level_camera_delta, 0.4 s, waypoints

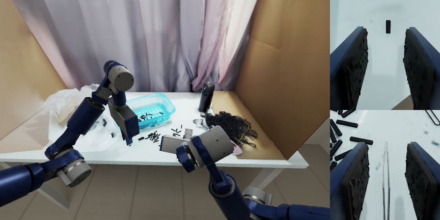R 87 469 361, 15 72 68, 97 0 -23, 24. L -159 476 381, -3 100 -3, 62 0 -79, 24. Base. Head 0 40. Camera 521, 0 64 77, 100 0 0

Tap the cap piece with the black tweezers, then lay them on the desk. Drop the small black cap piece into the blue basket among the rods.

R500506500500500500499 L500506500500500500499 B500500500 E500500
